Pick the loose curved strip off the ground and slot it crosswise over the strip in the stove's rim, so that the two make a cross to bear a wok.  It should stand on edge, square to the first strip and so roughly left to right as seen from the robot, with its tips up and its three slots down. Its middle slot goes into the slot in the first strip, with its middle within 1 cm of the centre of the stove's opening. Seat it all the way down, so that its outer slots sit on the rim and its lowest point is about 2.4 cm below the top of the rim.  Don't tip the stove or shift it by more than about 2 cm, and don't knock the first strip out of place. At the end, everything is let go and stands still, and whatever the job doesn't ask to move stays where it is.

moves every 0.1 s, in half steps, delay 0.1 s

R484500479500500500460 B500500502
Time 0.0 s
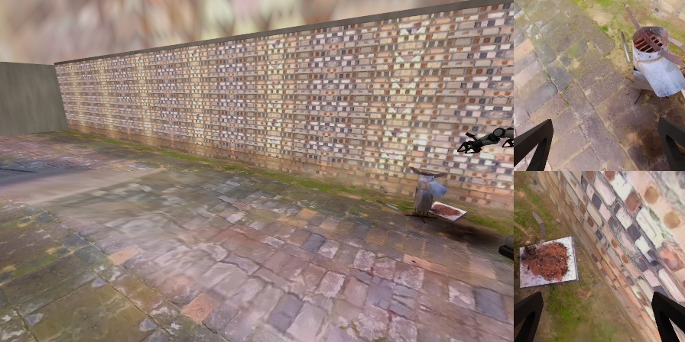C517 R999605762487566574590477536090e999552648 L875607710461567563592522533089e926552605

R472504455500500500460 L500504496
R466510444498500499473 L500504496
R478518446496502499494 L499502497
R485512460e479520460
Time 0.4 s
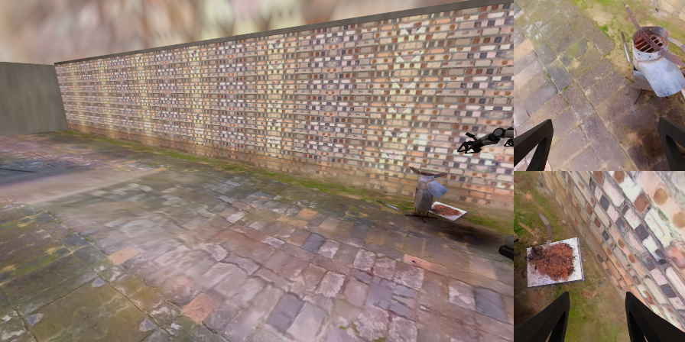C517 R999604755486565575590477536047e999555643 L875607710461567563592522533089e926552605

R492506477e475516471 L499502497
R489510479
R495508479
R495506481
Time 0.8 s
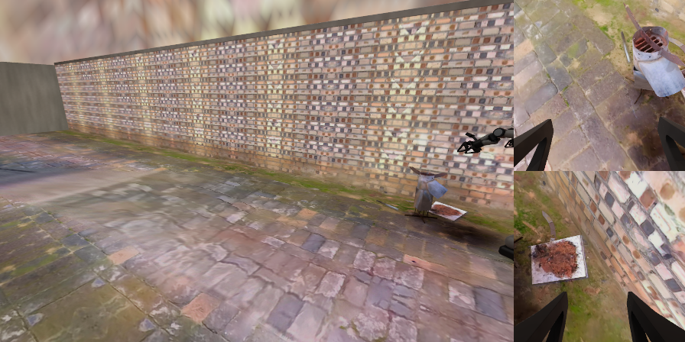C517 R999604751487565575591478536049e999557638 L875607710461567563592522533089e926552605

R495508481
R496506483e481510478
R498506484e477510476
R492510482
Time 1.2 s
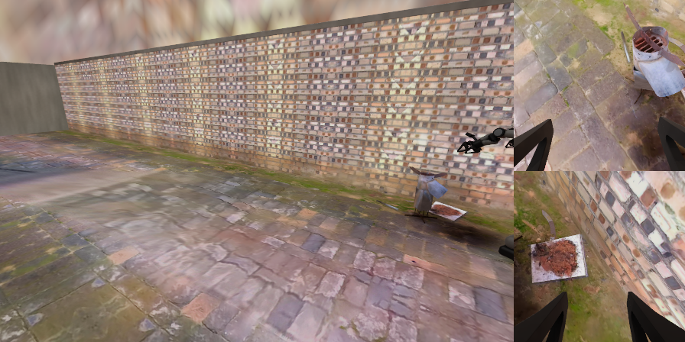C517 R997604748487565575590477536049e999558635 L875607710461567563592522533089e926552605

R497508486
R501508492
R500506494
R501506496
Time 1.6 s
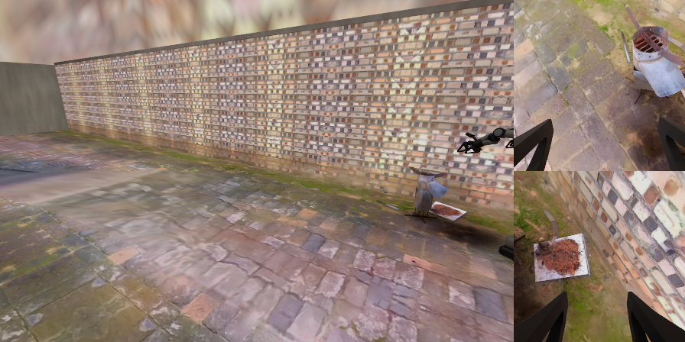C517 R996604746487565575591477535049e999559633 L875607710461567563592522533089e926552605

R501506496
R501506496
R501506496
R501506496
R503504497
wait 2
B505501501
B510502500
B514503500
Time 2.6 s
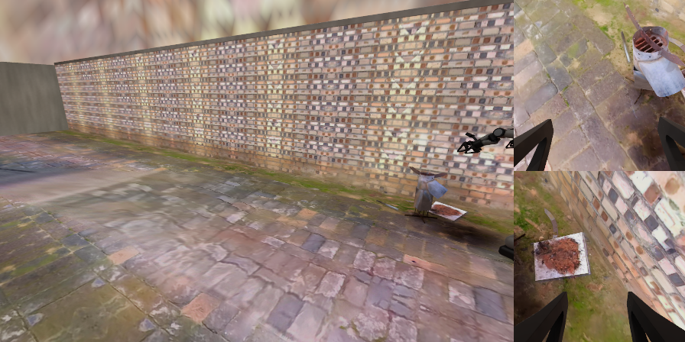C517 R996605746487565575591477535049e999559633 L875607710461567563592522533089e926552605

B518504500
B519504500
B519504500
B519504500
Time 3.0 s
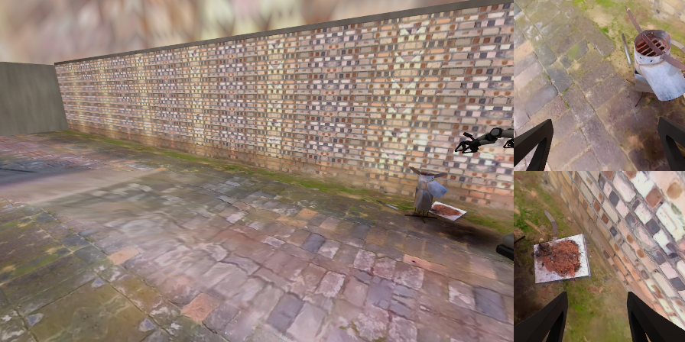C517 R994605750487565575591477535049e999559637 L873607714461567563592522533089e924552609

B519504500
B519504500
B519504500
B519505500
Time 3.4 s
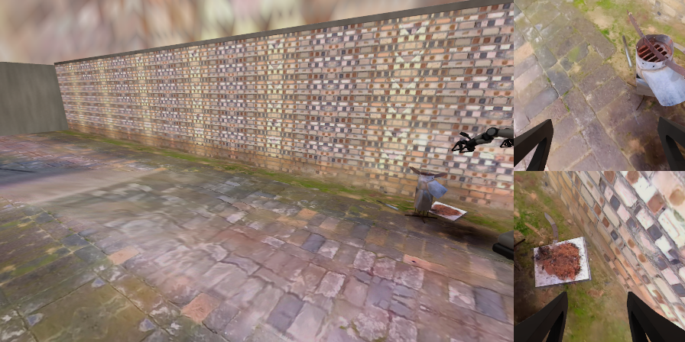C517 R992605754487565575591477535049e999559641 L870607718461567563592522533089e921552613

B519505500
B519505500
B519504500
B519504500
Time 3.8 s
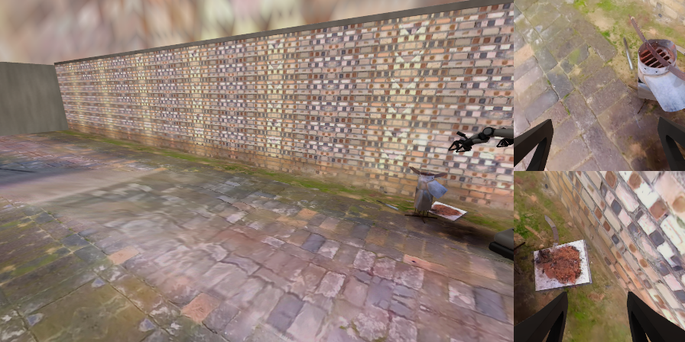C517 R989605758487565575591477535049e999559645 L868607722461567563592522533089e918552617

B519504500
B519505500
B519505500
B519505500
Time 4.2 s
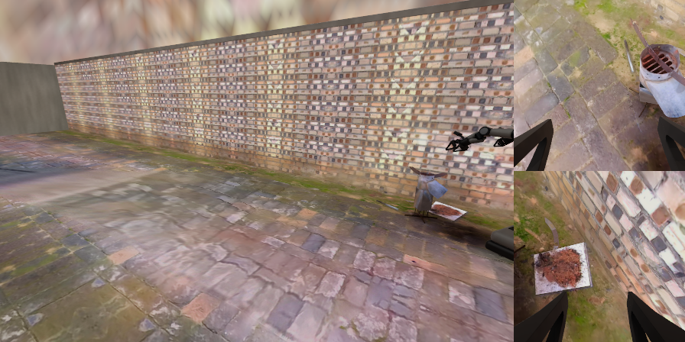C517 R986605763487565575591477535049e999559650 L865607726461567563592522533089e916552622

B519504500
B519504500
B519504500
B519504500
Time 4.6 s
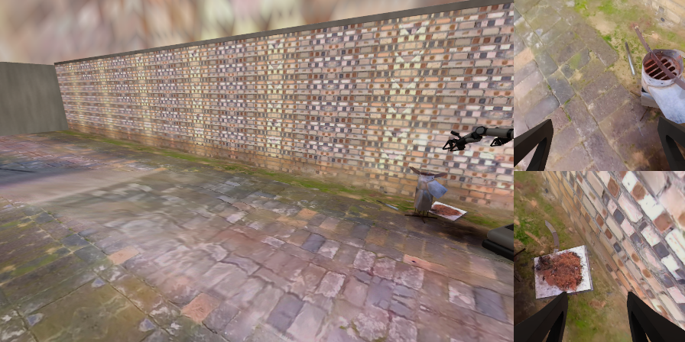C517 R984605767487565575591477535049e999559654 L862607731461567563592522533089e913552626

B519505500
B519505500
B519505500
B519504500
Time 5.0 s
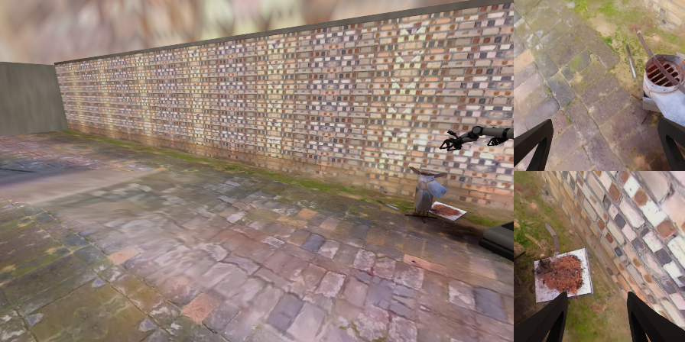C517 R981605771487565575591477535049e999559658 L860607735461567563592522533089e910552630

B519504500
B519504500
B519504500
B519505500
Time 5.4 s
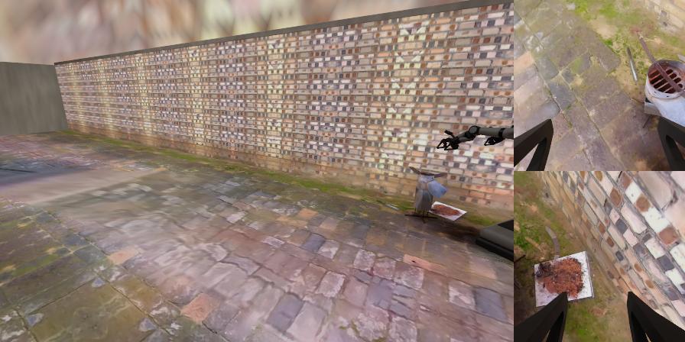C517 R978605775487565575591477535049e999559662 L857607739461567563592522533089e908552634

B519505500
B519505500
B519504500
B519504500
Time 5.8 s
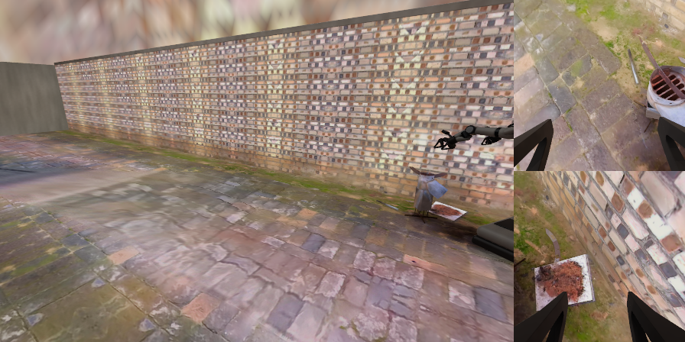C517 R975605780487565575591477535049e999559667 L854607743461567563592522533089e905552639

B519504500
B519505500
B519505500
B519505500
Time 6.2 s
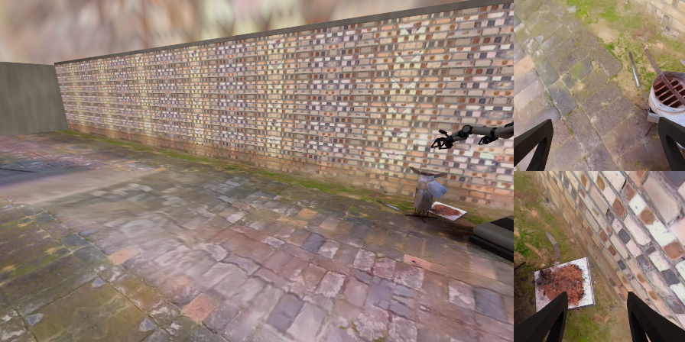C517 R973605784487565575591477535049e999559671 L852607748461567563592522533089e902552643

B519504500
B520504500
B520504500
B520504500
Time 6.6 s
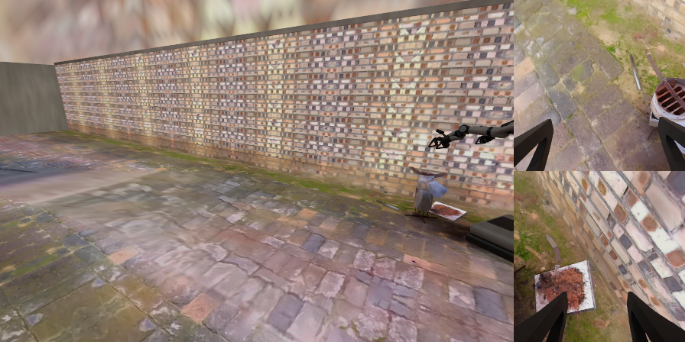C517 R970605788487565575591477535049e999559675 L849607752461567563592522533089e899552647

B519505500
B519505500
B519505500
B519504500
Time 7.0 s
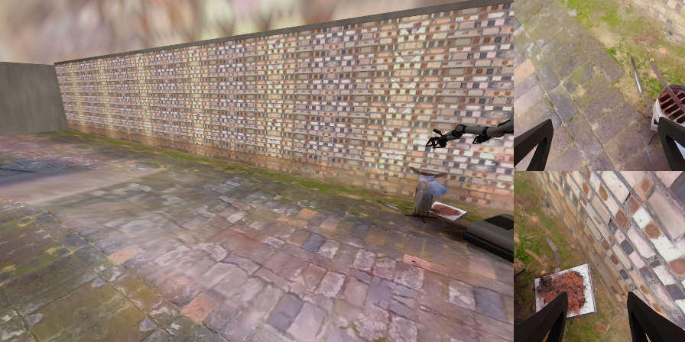C517 R967605792487565575591477535049e999559680 L846607756461567563592522533089e897552652

B519504500
B519504500
B519504500
B519505500
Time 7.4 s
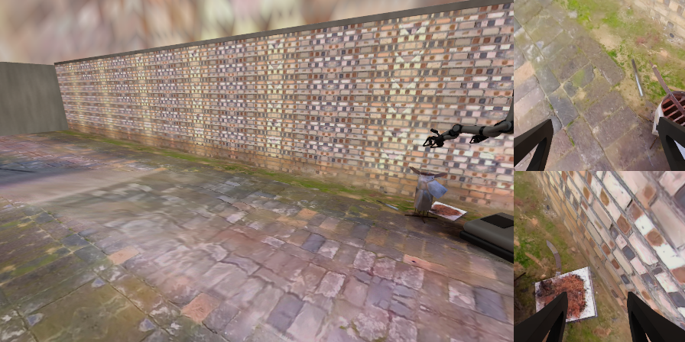C517 R965605797487565575591477535049e999559684 L844607761461567563592522533089e894552656

B519505500
B519505500
B519504500
B519504500
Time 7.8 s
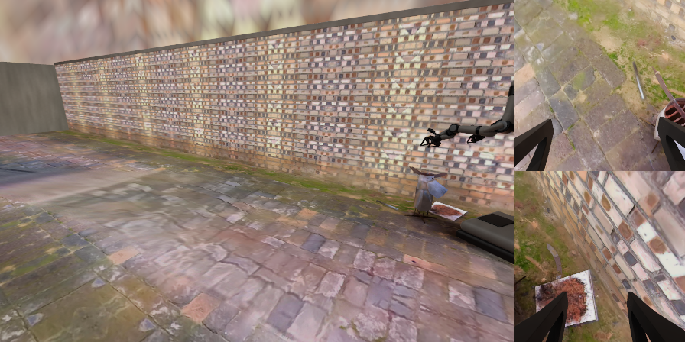C517 R962605801487565575591477535049e997559688 L841607765461567563592522533089e891552660

B519504500
B519504500
B519505500
B519505500
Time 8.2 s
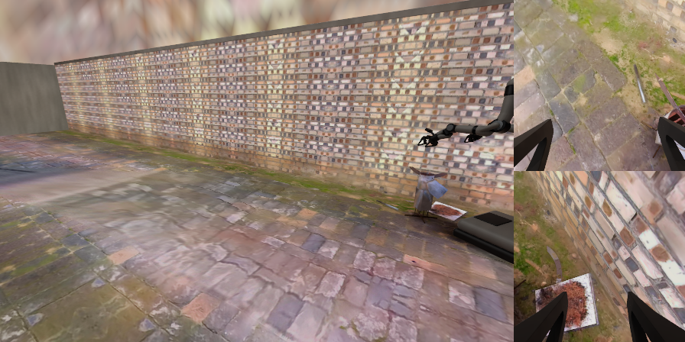C517 R959605805487565575591477535049e995559692 L838607769461567563592522533089e889552664

B519505500
B519504500
B519504500
B519504500
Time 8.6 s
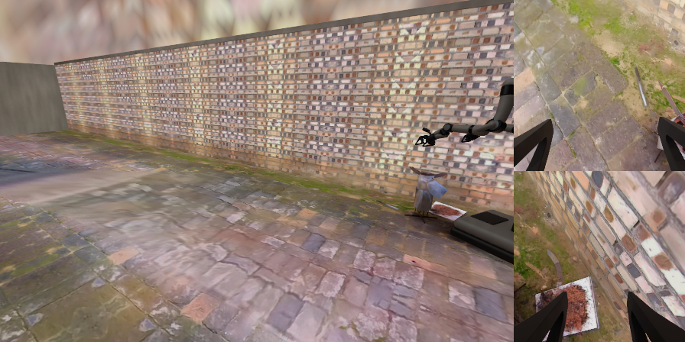C517 R957605810487565575591477535049e992559697 L835607773461567563592522533089e886552669

B519505500
B519505500
B519505500
B519504500
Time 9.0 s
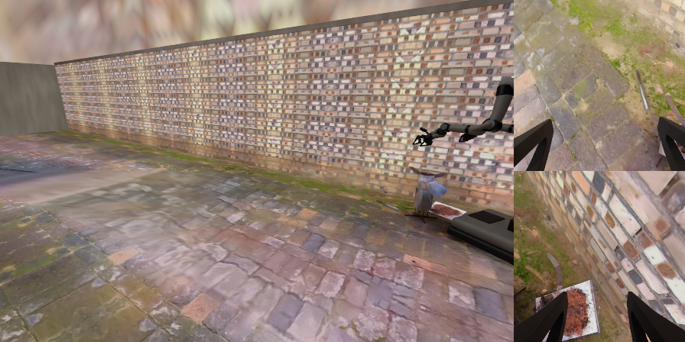C517 R954605814487565575591477535049e989559701 L833607778461567563592522533089e883552673

B519504500
B519504500
B519504500
B519505500
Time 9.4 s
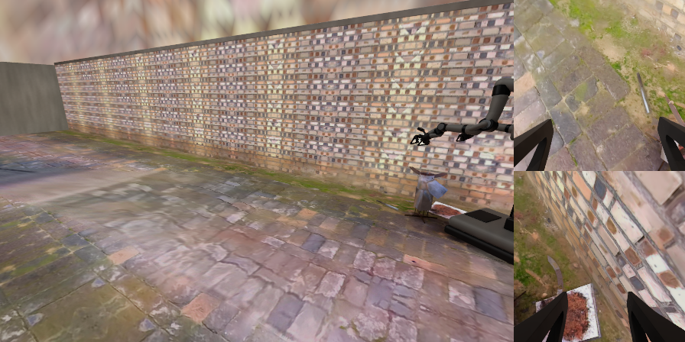C517 R951605818487565575591477535049e987559705 L830607782461567563592522533089e881552677

B519505500
B519505500
B519504500
B519504500
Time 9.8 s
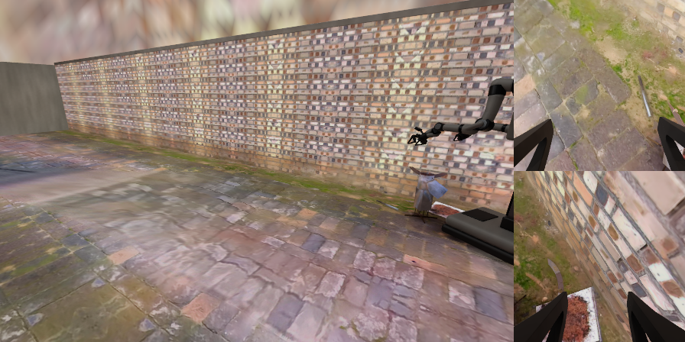C517 R949605822487565575591477535049e984559709 L827607786461567563592522533089e878552681

B519504500
B519504500
B519505500
B519505500
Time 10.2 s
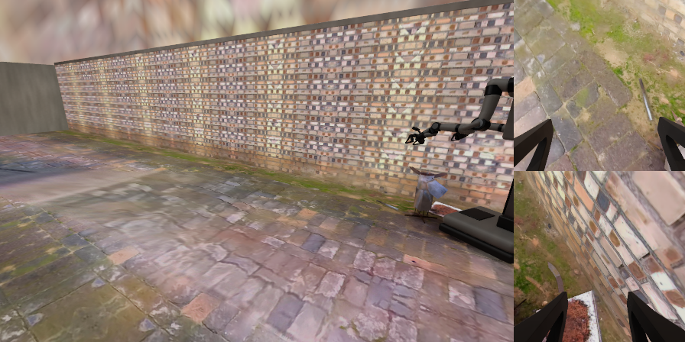C517 R946605827487565575591477535049e981559714 L825607791461567563592522533089e875552686

B519505500
B520504500
B520504501
B519504500
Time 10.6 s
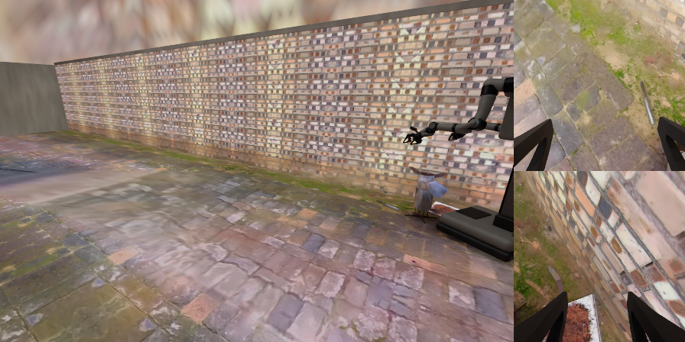C517 R943605831487565575591477535049e979559718 L822607795461567563592522533089e873552690

B519504500
B519505500
B519505500
B519505500
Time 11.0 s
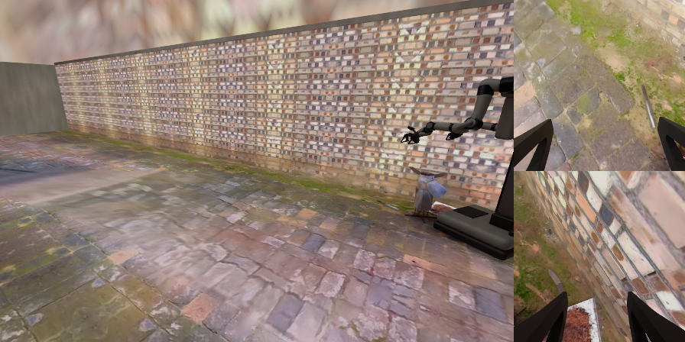C517 R941605835487565575591477535049e976559722 L819607799461567563592522533089e870552694

B519504500
B519504500
B519504500
B519505500
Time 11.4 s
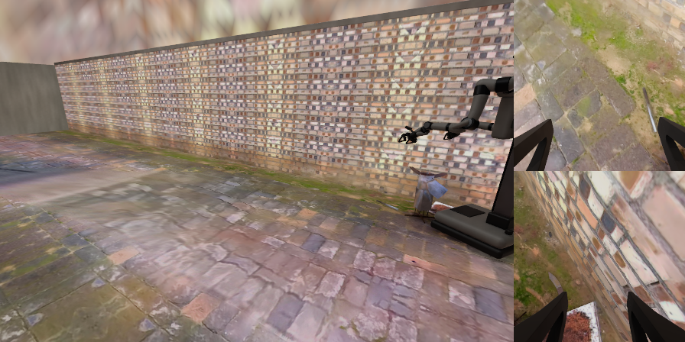C517 R938605840487565575591477535049e973559727 L817607803461567563592522533089e867552699

B519505500
B519505500
B519504500
B519504500
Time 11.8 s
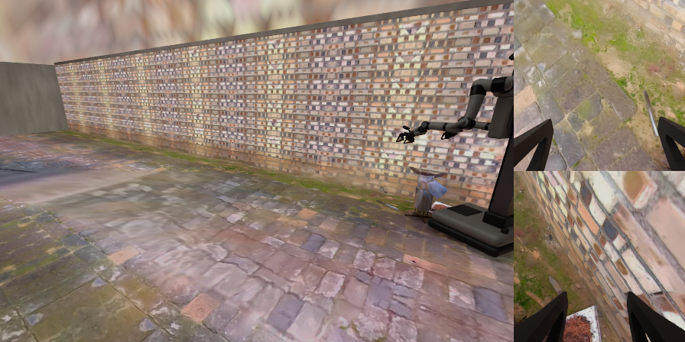C517 R935605844487565575591477535049e971559731 L814607808461567563592522533089e865552703

B519504500
B519504500
B519505500
B514504500
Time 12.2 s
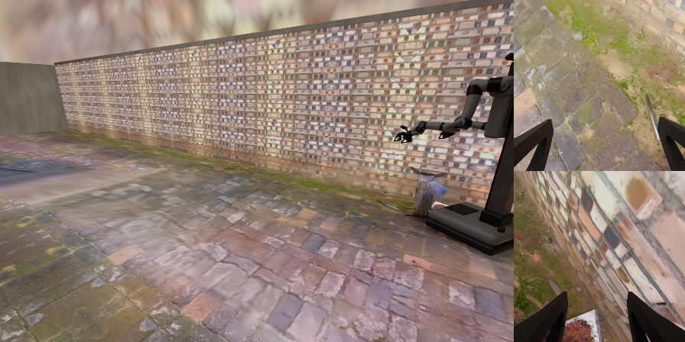C517 R933605848487565575591477535049e968559735 L811607812461567563592522533089e862552707

B510503500
B505502500
hold
hold
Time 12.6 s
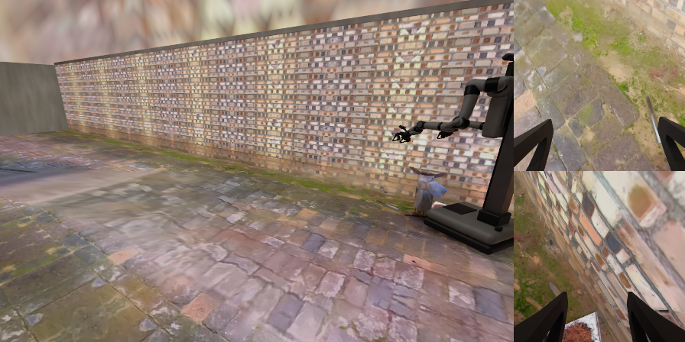C517 R931605850487565575591477535049e966559738 L810607814461567563592522533089e860552709

hold
R498530495496500500500 L506506496503508508460
R497560490489500500500 L511510494505516515460
R497580486487500501500 L518516488506520517460
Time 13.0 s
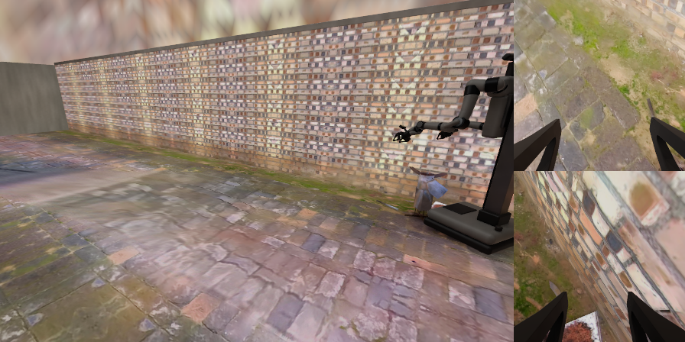C517 R931608850488567573590477536049e966559738 L810606815460564565592525531065e860553708

R494574489488502504500 L518522486507520516481
R491568495490502505500e466498510 L517516489506520517500
R488566493490502505500e465498514 L519516490506520517500
R487568491488500504500 L518520488506522517500e504506474
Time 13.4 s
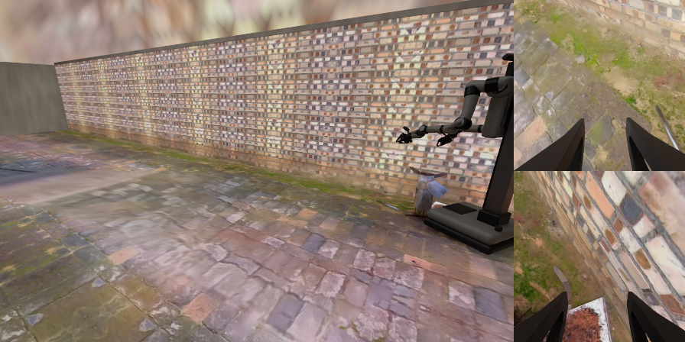C517 R932624847489573567591481537049e962558740 L813608814462555574591535521035e859553702

R488570491488500504500 L517524483504522517500
R491568495490502505500 L519526484505520515500
R490566494490502505500 L516520487506520517500
R486566492490500505500 L520518488506520517500
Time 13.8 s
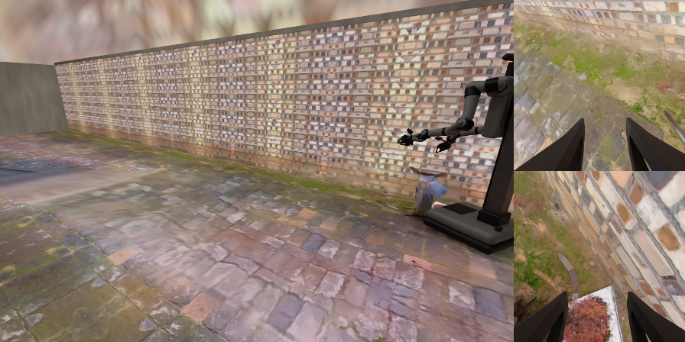C517 R931640844489579561592485537049e957556746 L816611812466547582589545511035e859554698

R485564494490500505500 L518520486506518517500
R484564496490500505500 L512518485505518519500
R481562499490500505500 L516518487505518519500
R480568503492500505500 L515518489508520518500
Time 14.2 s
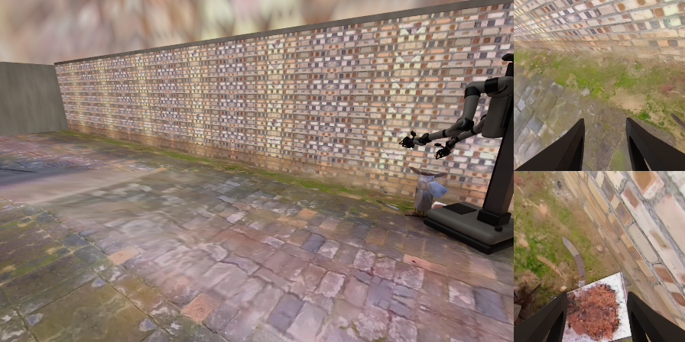C517 R931654841489584554592489537049e952552756 L819613810472540588583555501035e857555696

R486574492490498505500 L518526488508520518500
R478550496492498503500 L511526489504512512500e501550475
R481550495494498504500e476542501 L512522490504512512500e503550475
R486534503e476532501 L510514495504508506500
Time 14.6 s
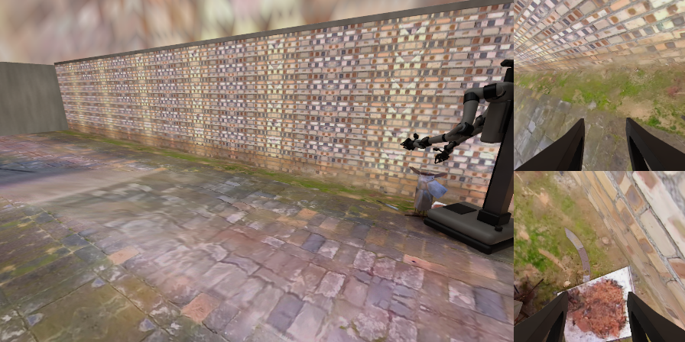C517 R931665840488586549593492537049e949556763 L821615808478533592577564496035e855562690

R481548493493500506500 L515518495505514510500
R479538494494500504500 L507516494502510507500
R489552489492500503500 L509518493502514511500
R491538501495500502500 L507516494502508507500
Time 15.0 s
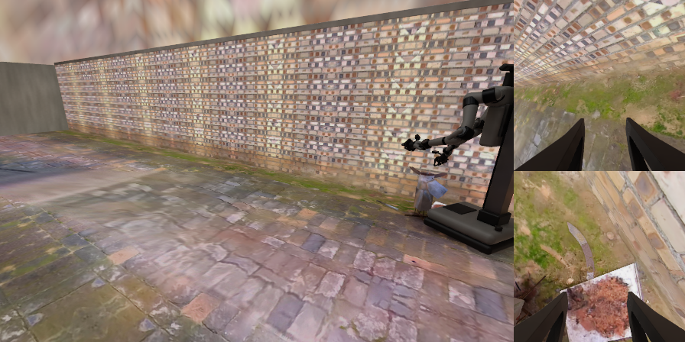C517 R930672839487588546593494537049e946562763 L823616808483529594573568493035e854568687

R490552492492500503500 L510520491505512510500
R491540496493502502500 L509518493502510507500
R489552489492500503500 L510522491502514511500
R488540498 L507516494502510507500e498538482
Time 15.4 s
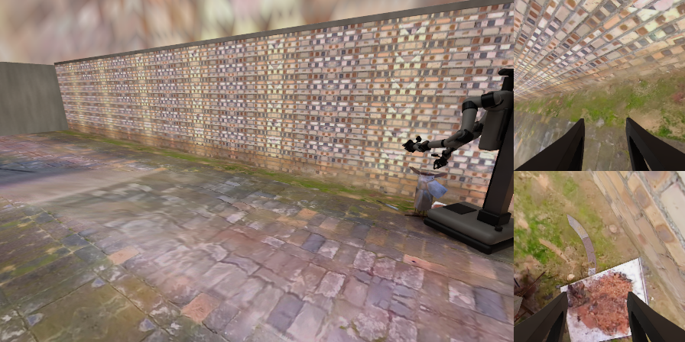C517 R930679838488590543593495537049e946568764 L825617807487525596568573490035e851573684

R490552492494500504500 L510520491504512512500e496544481
R493542497495500502500 L511518494503508508500
R491552495495500502500 L516520493505514510500
R489540500 L509518493502510507500
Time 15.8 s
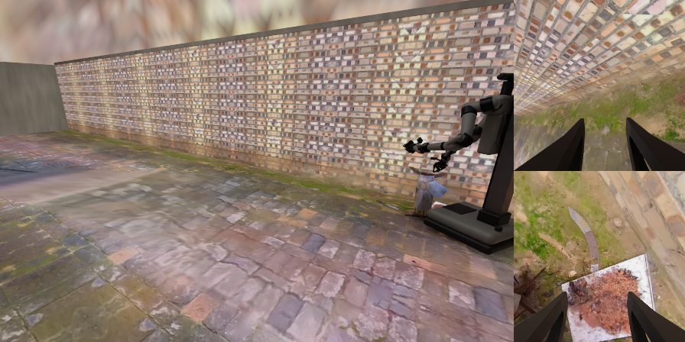C517 R930687837487591540593497537049e946575765 L826618806492522597562577488035e850579681

R491550496494500504500 L507518492504512512500
R489538502495500502500 L511516494502508507500
R490548503499498504500 L510520491502512511500
R491538507499498502500 L509518493502510507500
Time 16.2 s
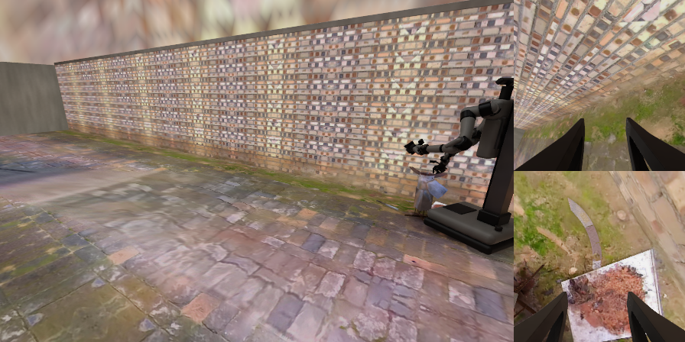C517 R930694836487592537593498537049e946582765 L828619805497518598556582486035e847584678

R494550500499498504500 L509524493502512511500
R490542503497500503500 L513518494502510507500
R493552502497498503500 L514520492505514510500
R493538506497498501500 L509518493502510507500
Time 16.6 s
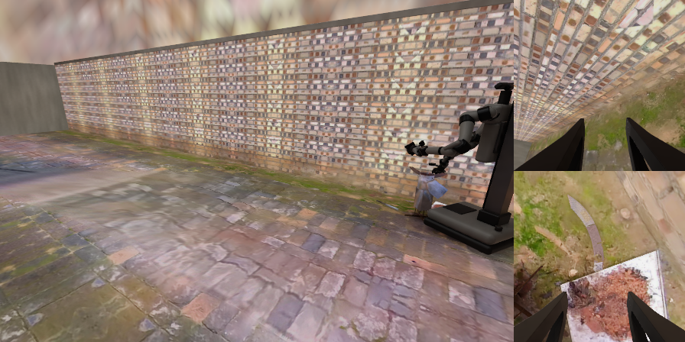C517 R929702836486592536593500538049e946590765 L829620805503516599550585485035e845589676

R495550502499496502500 L512522492503512510500
R495540507497498501500 L510516495502510507500
R498552506501496503500 L511520494504512512500
R496540511500498500500 L511518494502510507500
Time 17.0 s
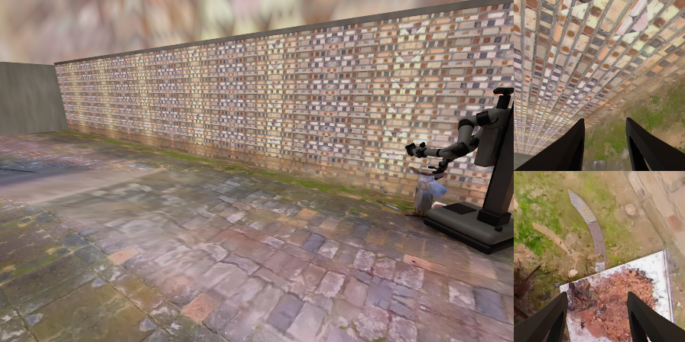C517 R929709837485593534592501539049e946597766 L830621804508514599544589484035e842594674

R498550506502496501500 L514524491503514510500
R495542507498496499500 L511520494502510507500
R496550505501494503500 L513522494504512512500
R496540509499496502500 L512518496502510507500
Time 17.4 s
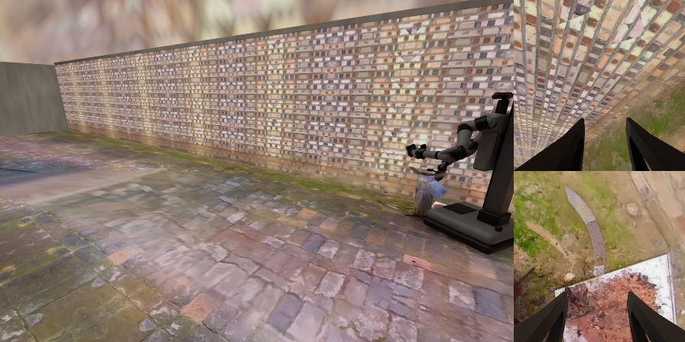C517 R929716838484593534591500540049e946605766 L832622803514512598537592484035e839599673

R500550506502496501500 L514520492503514510500
R497542507498498499500 L511514494502510507500
R496552505501496503500 L514522492502512511500
R495540509499496502500 L513522494502510507500
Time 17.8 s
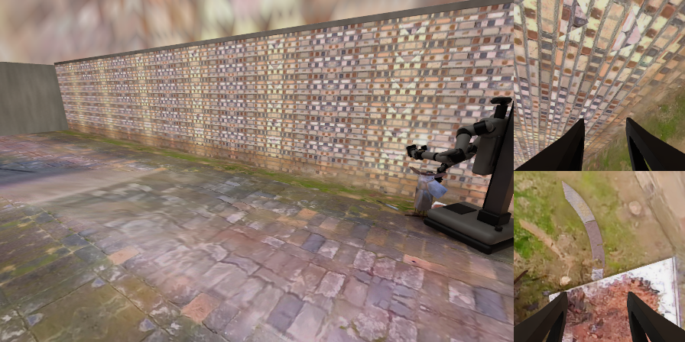C517 R929724839484593534591500542049e946613767 L833623802520510598530594484035e837604672

R499552504502496501500 L514526492503514510500
R496542505498498499500 L513518494502510507500
R497552503501496503500 L516520493502512511500
R493542506497496501500 L513520494502510507500
